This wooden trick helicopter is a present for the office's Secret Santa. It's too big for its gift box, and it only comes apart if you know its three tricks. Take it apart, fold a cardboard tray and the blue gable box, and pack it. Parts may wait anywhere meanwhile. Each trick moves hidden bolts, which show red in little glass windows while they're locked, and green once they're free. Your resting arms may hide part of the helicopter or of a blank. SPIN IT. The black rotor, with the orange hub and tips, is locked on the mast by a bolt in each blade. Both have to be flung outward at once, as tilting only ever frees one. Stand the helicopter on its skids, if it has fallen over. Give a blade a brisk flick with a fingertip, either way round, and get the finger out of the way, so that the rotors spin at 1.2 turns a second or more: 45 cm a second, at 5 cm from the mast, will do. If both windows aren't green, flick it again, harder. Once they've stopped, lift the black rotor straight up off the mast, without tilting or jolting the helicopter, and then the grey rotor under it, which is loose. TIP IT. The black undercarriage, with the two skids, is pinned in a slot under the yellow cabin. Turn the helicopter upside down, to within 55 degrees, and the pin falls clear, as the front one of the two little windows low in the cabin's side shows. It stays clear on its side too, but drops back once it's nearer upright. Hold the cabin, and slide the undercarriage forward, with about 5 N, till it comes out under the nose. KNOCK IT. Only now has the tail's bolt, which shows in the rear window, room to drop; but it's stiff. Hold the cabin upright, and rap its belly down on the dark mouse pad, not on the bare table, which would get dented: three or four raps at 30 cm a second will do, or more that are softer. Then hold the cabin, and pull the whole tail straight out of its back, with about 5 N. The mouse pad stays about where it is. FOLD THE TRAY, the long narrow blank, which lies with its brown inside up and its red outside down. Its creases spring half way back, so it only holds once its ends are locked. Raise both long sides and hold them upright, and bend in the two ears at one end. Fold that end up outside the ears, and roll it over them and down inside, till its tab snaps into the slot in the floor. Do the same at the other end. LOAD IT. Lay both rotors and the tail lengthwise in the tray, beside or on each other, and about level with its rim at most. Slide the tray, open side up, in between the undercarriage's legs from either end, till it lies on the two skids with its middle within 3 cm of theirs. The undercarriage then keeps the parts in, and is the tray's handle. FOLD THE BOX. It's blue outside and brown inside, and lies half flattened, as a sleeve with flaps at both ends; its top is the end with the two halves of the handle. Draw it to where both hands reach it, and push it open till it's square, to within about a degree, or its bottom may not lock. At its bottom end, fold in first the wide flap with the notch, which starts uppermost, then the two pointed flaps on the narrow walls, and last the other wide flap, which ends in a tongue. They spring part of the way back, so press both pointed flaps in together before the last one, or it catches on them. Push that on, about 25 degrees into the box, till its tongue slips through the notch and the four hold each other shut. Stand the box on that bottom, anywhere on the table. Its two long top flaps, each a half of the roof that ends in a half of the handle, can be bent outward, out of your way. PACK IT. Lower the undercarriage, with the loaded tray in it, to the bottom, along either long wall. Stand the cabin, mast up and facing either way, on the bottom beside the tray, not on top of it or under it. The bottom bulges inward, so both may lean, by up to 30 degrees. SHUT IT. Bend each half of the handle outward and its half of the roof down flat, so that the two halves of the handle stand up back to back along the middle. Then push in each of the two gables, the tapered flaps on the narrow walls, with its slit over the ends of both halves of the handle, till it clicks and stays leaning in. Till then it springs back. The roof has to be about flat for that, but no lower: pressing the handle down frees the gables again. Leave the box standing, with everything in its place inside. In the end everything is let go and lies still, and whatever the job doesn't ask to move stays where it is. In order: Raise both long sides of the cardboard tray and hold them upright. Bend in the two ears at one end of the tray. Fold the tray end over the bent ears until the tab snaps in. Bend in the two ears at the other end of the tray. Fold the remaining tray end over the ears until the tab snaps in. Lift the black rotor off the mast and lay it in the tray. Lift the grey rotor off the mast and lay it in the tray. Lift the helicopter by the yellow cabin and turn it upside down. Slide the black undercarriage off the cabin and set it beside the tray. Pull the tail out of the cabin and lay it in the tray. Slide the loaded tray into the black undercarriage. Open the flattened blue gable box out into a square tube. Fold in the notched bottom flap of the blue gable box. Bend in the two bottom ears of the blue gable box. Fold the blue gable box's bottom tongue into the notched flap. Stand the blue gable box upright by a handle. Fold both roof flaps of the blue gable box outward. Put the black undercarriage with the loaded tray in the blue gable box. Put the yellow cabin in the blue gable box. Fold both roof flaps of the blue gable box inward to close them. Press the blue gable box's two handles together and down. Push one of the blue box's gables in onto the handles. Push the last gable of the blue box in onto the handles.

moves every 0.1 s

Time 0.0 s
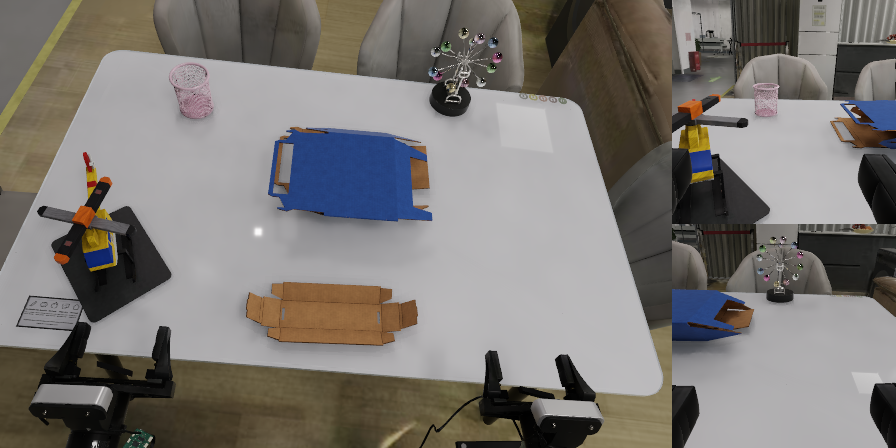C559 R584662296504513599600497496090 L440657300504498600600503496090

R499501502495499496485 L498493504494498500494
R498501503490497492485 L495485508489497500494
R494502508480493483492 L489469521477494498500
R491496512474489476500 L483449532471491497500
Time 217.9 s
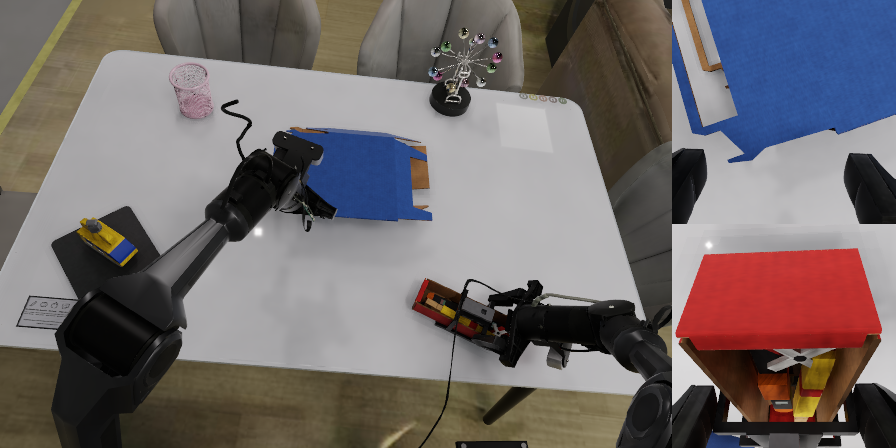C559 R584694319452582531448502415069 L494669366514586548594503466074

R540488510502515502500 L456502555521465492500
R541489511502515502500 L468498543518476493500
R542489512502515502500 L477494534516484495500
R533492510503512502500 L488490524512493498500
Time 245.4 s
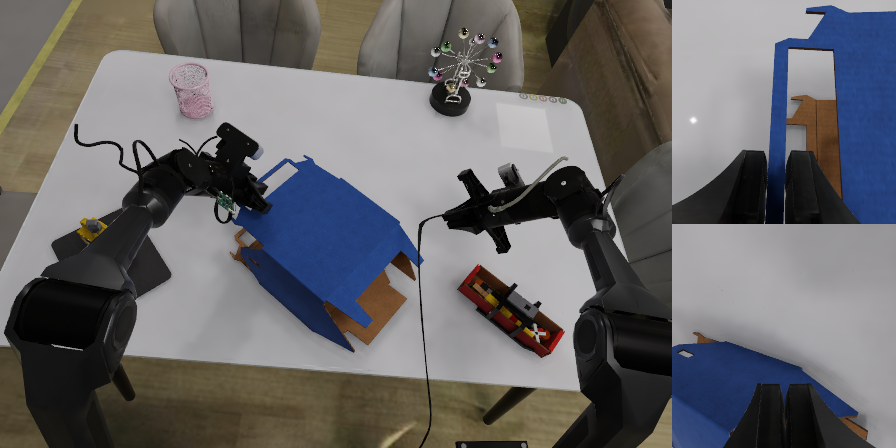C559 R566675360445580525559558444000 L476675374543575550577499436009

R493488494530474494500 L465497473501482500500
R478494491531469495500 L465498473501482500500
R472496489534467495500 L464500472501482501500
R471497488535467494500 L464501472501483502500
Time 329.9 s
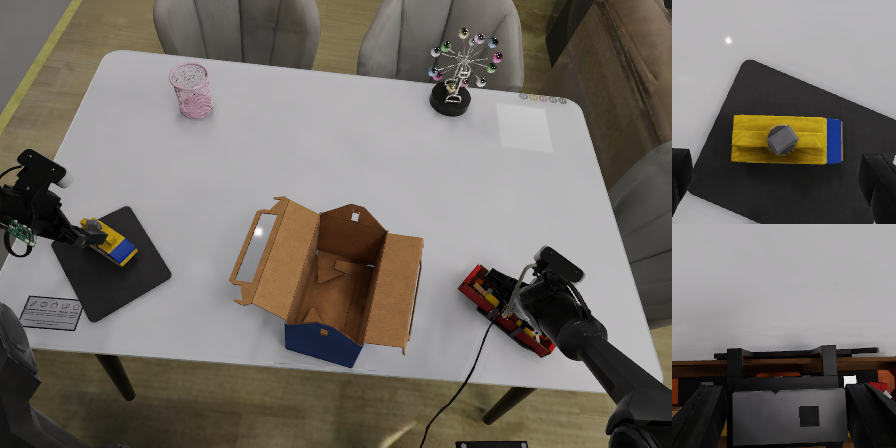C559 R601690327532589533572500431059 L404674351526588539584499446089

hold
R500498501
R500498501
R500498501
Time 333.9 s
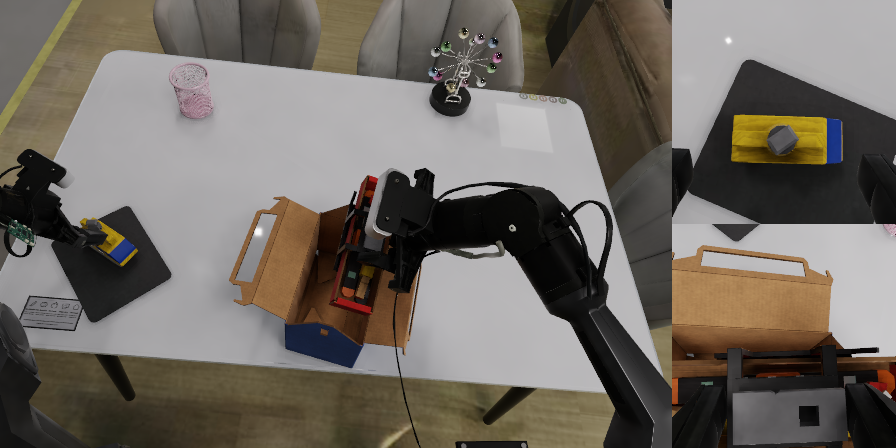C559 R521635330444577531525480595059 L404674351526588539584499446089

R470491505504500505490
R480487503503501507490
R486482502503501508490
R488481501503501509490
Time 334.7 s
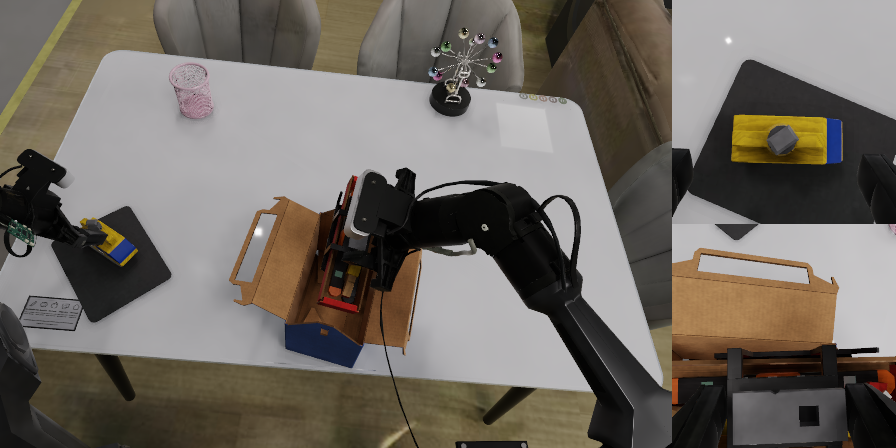C559 R516638332446578531523478595059 L404674351526588539584499446089

R490482500503501508490
R489482500503501508490
R489482500503501508490
R489482500503501508490
R489482500503501508490
R489482500503501508490
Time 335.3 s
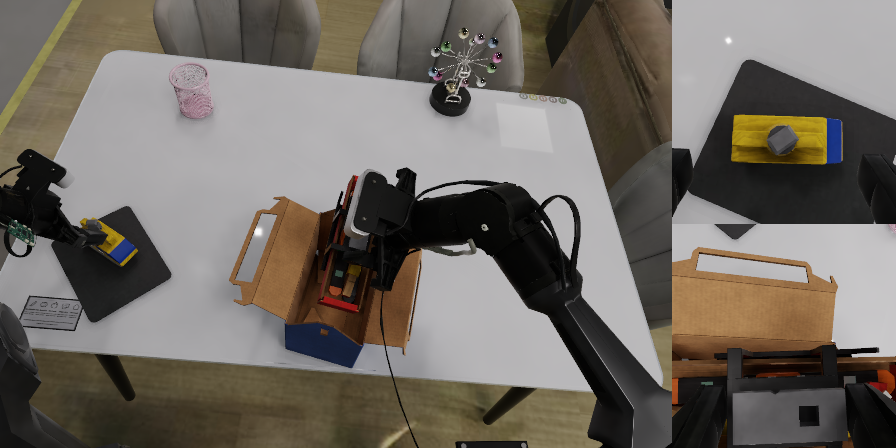C559 R516637332446578531524478595059 L404674351526588539584499446089

R489482500503501509490
R490483499503501508490
R493486499502500506490
R495488498501500505490
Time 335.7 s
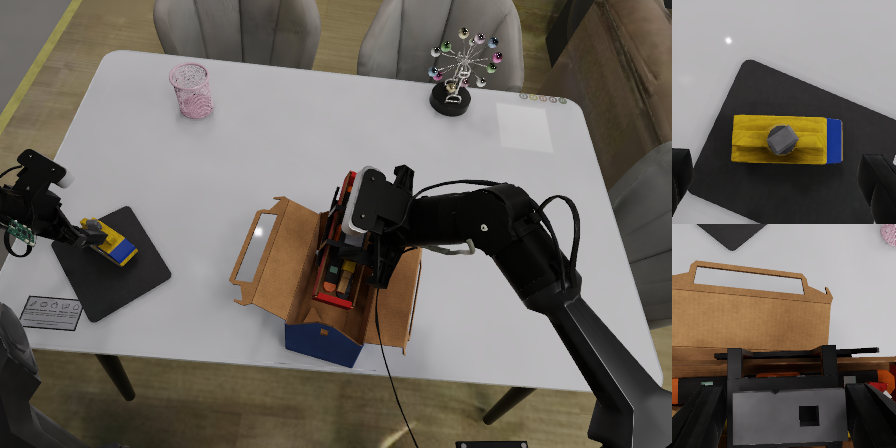C559 R514636332444576533525478594059 L404674351526588539584499446089

R496488498501500504490
R496489498501500504490
R496490498501500504490
R497491497501500504490
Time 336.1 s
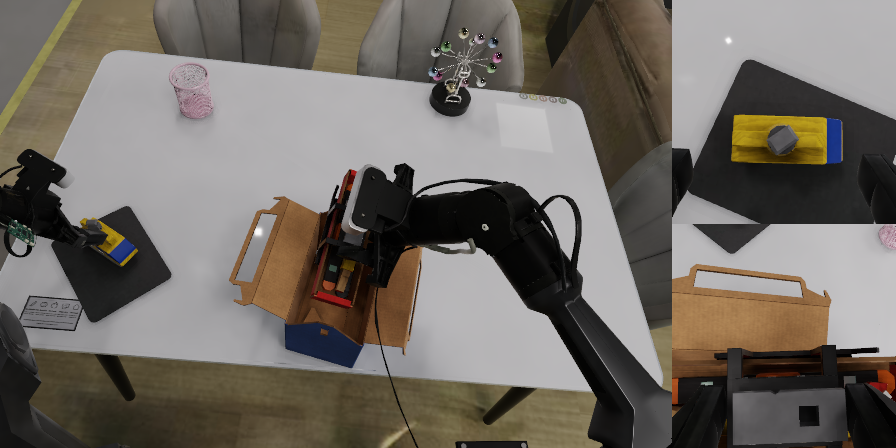C559 R514635332443576533525477594059 L404674351526588539584499446089

R497491498501501504490
R497491498501501504490
R497491497501500504490
R494499498501500504490
R493506498502501505490
R491512498502501506490
R490514498502501506490
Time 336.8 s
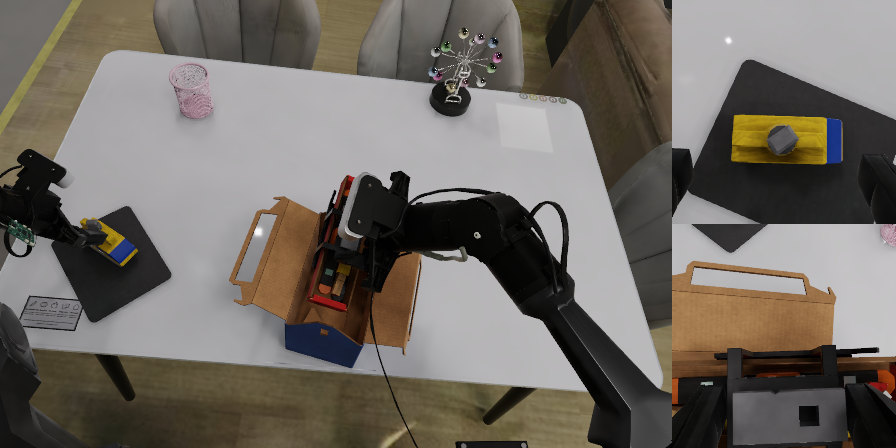C559 R513640332443575534526478594059 L404674351526588539584499446089

R490507494502500505490
R490501490502500504490
R490497487502500503490
R491496486502501503490
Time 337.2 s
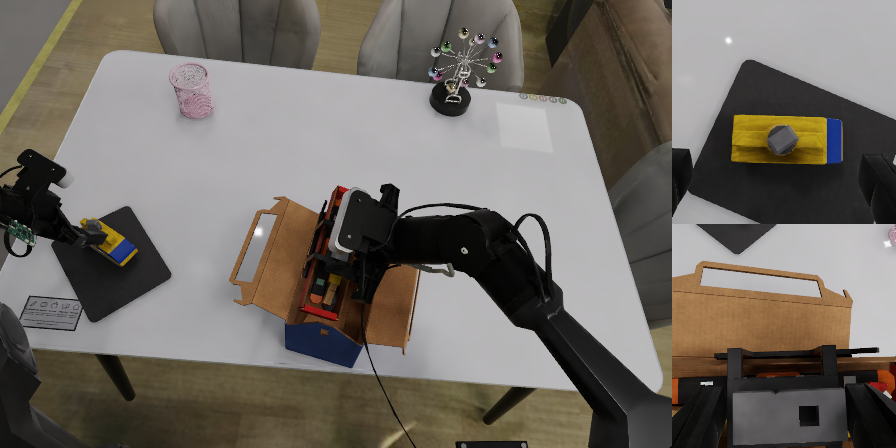C559 R510643330442574534526477594059 L404674351526588539584499446089

R493503492499502501490
R496509498498502500490
R497514502496502500490
R497519504495502499490
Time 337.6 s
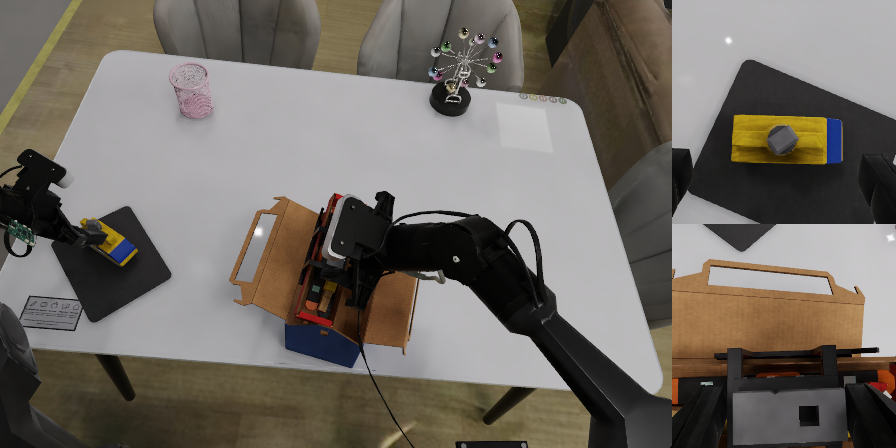C559 R509645328443575533527479594059 L404674351526588539584499446089

R497522504494501499490
R497522505494502499490
R497514503496502500490
R498506501
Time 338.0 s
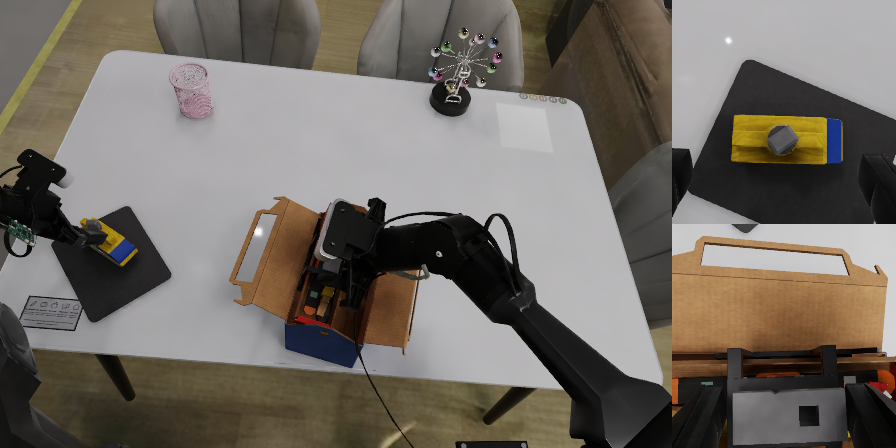C559 R508653330445579528526484595059 L404674351526588539584499446089

hold
hold
hold
hold
R499498500
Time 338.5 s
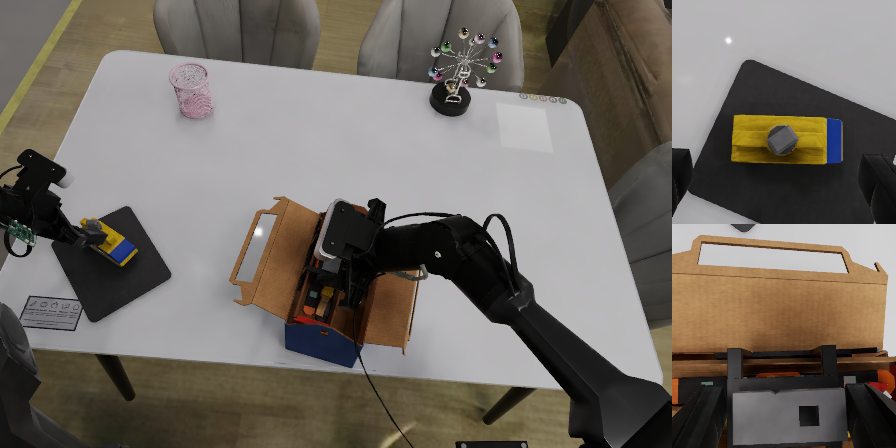C559 R508654330445579529527484595059 L404674351526588539584499446089

R499498500
R499497500
R499498499
R500498499
R500498499
R500498499
R499497499
R499497499
R500497500
R500497500
R500497500
R500497500
R500497500
R500497500
R500498500
R500498500
R500498500
R500498500
R503502502499499498490
R507507504498498495490
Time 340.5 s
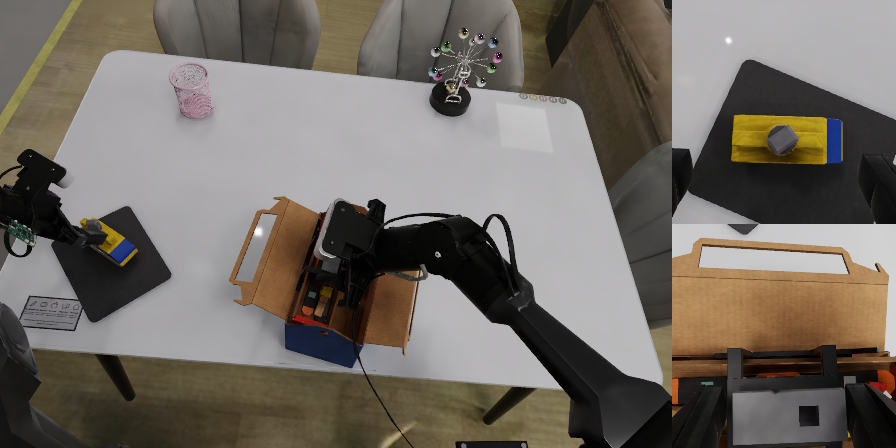C559 R508654330445579528528486595059 L404674351526588539584499446089

R506512505497498494490
R503518504497499494490
R501521504496499495490
R500522503496499495490
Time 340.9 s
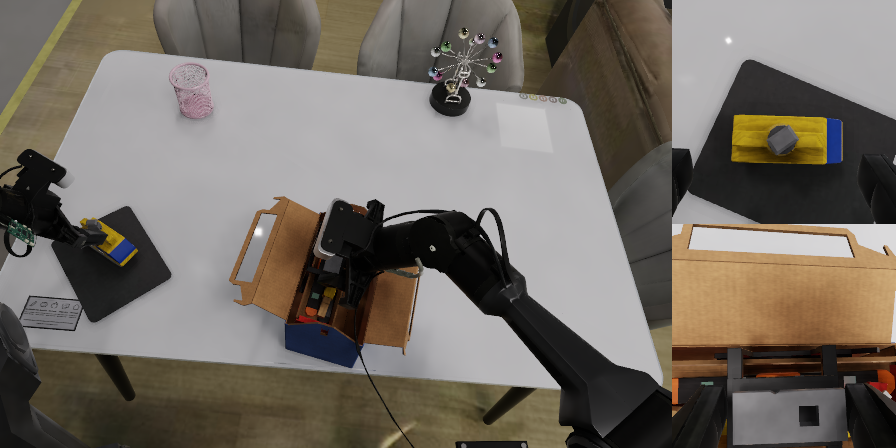C559 R509657331447581526527487595059 L404674351526588539584499446089

R499523503496499496490
R499522503496499496490
R499523503496499496490
R499523503496500496490
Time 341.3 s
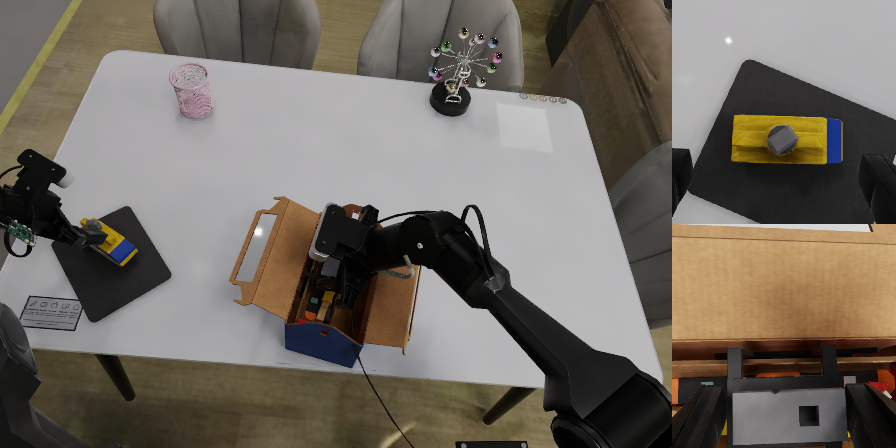C559 R508663332450584522527491596059 L404674351526588539584499446089

R498525503496500495490
R498527502496500494490
R498528501495499494490
R498528501496499493490
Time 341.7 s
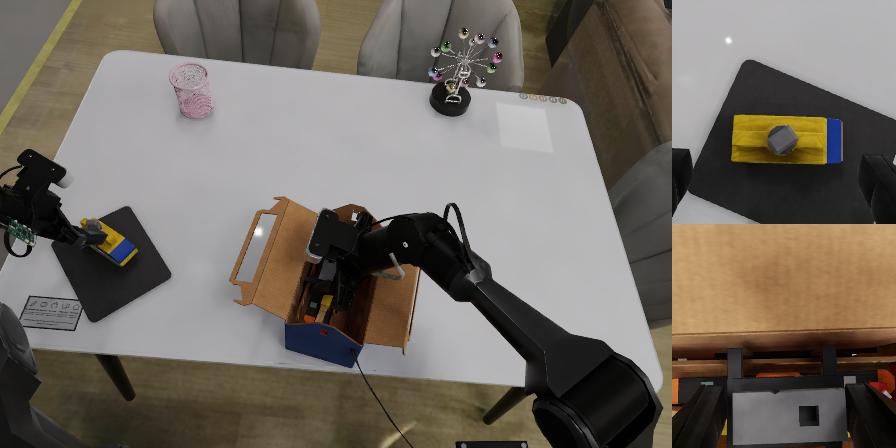C559 R508671333454587518528495596059 L404674351526588539584499446089

R497527501496499493490
R497526500496499493490
R498523500497499494490
R499521499498498495490
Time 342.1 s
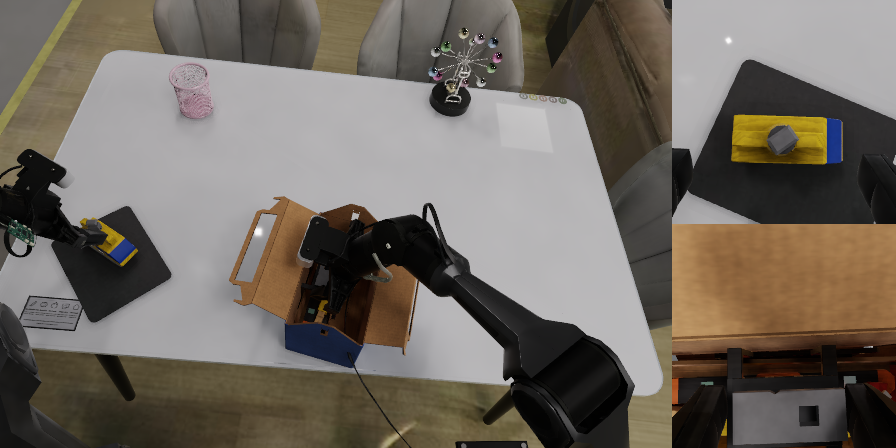C559 R507681334459590514528498596059 L404674351526588539584499446089

R499518499499498495490
R499518498499498495490
R500513497500498496490
R501507497500498497490
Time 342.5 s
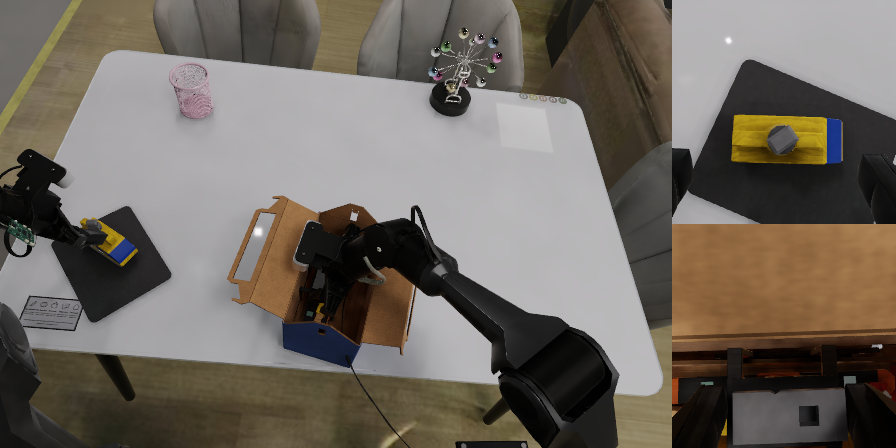C559 R506685334461591513528498596059 L404674351526588539584499446089

R502503497500498497490
R502503495499498497490
R502503495499498497490
R502503496499498497490
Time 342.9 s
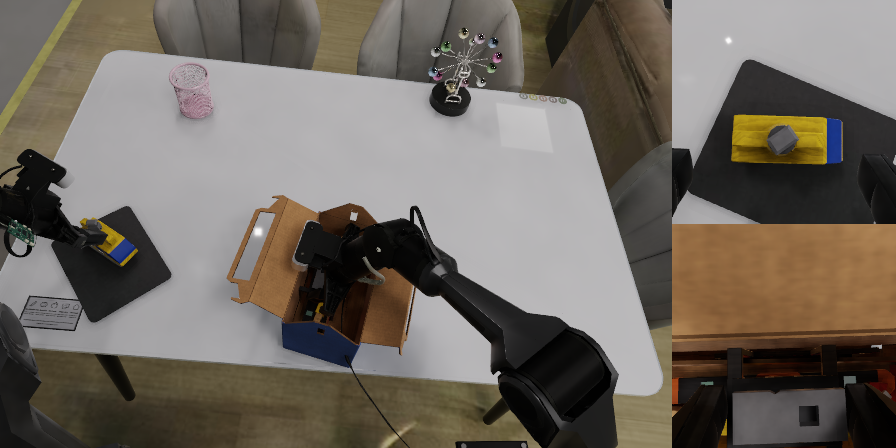C559 R506685334461591514528498596059 L404674351526588539584499446089

R503503496499498497490
R503502496499498497490
R502502495499498497490
R502503496499498497490
R503503496499498497490
R503502496499498497490
R503502496499498497490
R503502496499498497490
R503503496499498497490
R502503496499498497490
R502502496499498497490
R503502496499498498490
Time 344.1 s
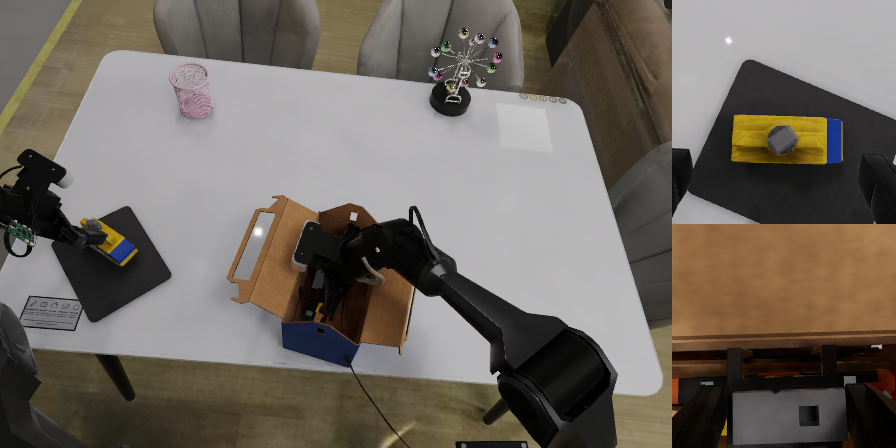C559 R506685334461591514528497596059 L404674351526588539584499446089

R503502496499498498490
R503502496499498498490
R503503496499498498490
R503503496499498498490
R503503496499498498490
R503502496499498498490
R503502496499498498490
R503507495
R504511494
R504511495
R504510495
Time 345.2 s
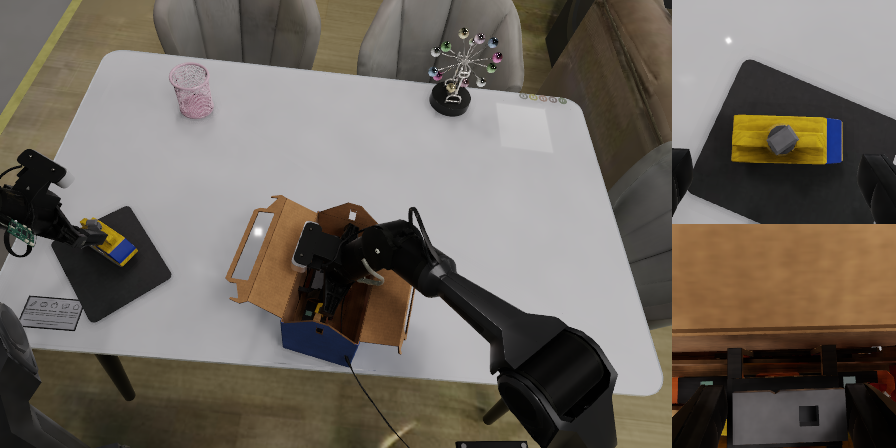C559 R506686335461591514527497596059 L404674351526588539584499446089

R505509494498499497490
R505509494498499497490
R505509494498499497490
R505509494498499497490
R505509494498499497490
R505509494498499497490
R505509494498499497490
R505508494498499498490
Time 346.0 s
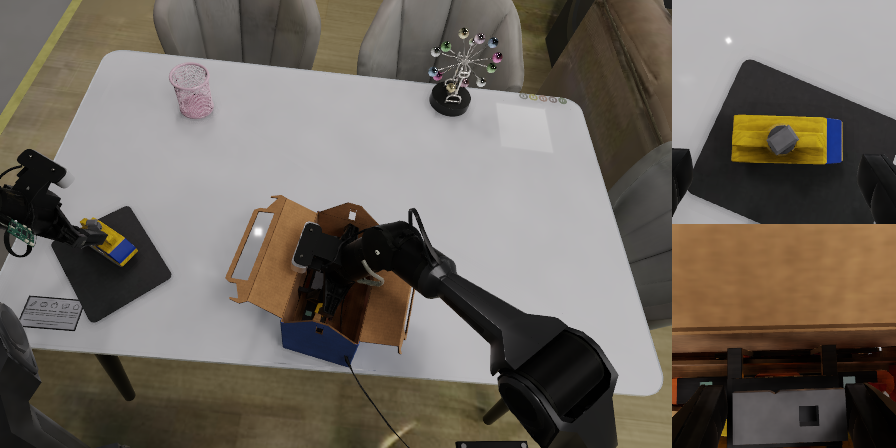C559 R506686335461591515527496596059 L404674351526588539584499446089

R504507494498499498490
R504507495497499498490
R504507495497499497490
R504507495497499497490
R504507495497499497490
R504507495497499498490
R504507495497499498490
R504507495497499498490
R504507495497499497490
R504507495497499497490
R504507495497499497490
R504507495497499498490
R504507495497499498490
R504507495497499498490
R504507495497499497490
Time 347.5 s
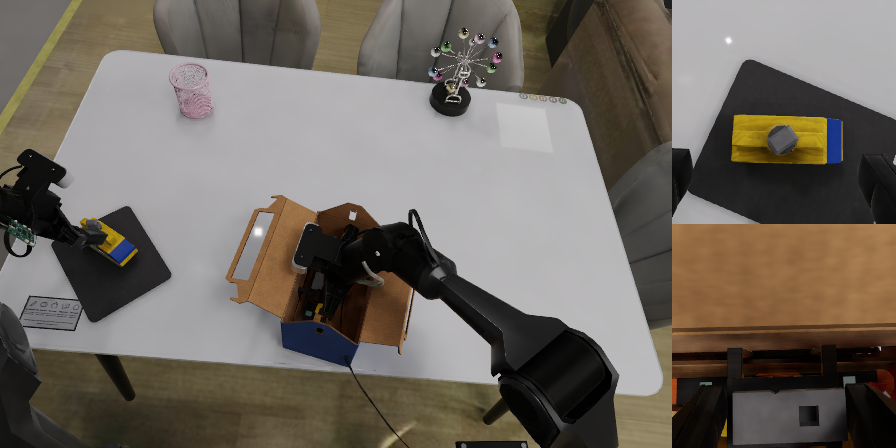C559 R506686335461591516528496596059 L404674351526588539584499446089

R504506495497499497520 L500505502
R504505495497499498520 L501510503
R503502496498499499513 L503520505
R500496500 L504529506
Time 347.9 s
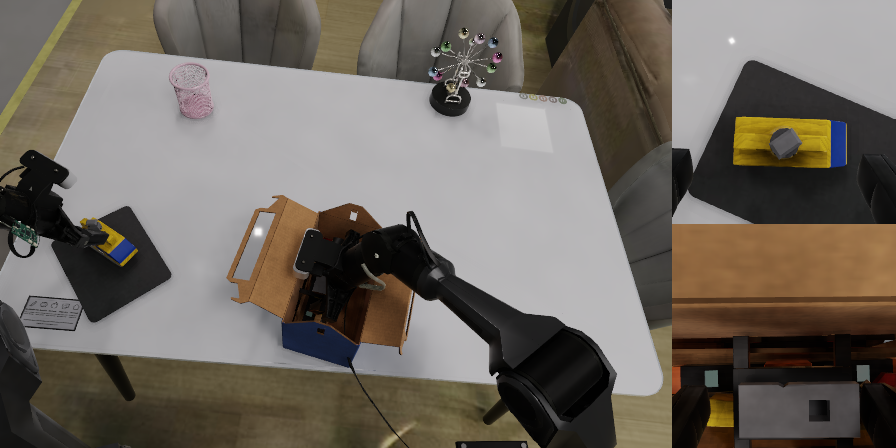C559 R507689333463592512526498596077 L404677352524589540584501446089

R499493501 L505533508
R499492501 L506531509
R502480501501499504500 L506527509
R505469500501498507500 L506523509
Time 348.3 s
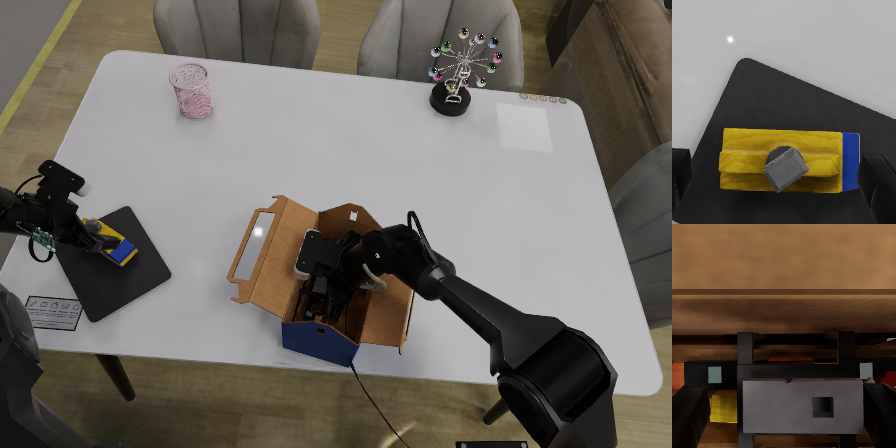C559 R508688332464592511525498597077 L405684354525589539584501446089

R508459500501498509500 L504516506
R508455500501498511500 L503510503
R510454499501502511500 L502506500
R511453498502506512500 L502505499
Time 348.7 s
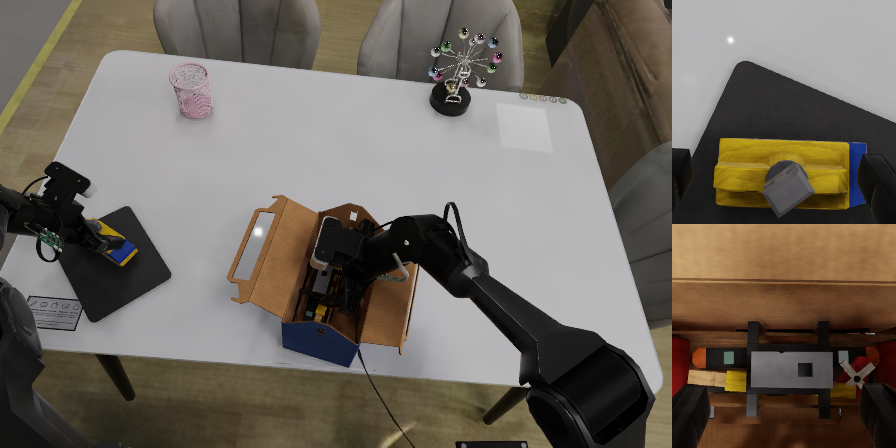C559 R512676332455588512525499597077 L406687355525589540584501446089

R515448497503514513500 L502505499
R518444496503521514500 L501504499
R526445496503525514500 L501504500
R533447498504527513500 L501504500
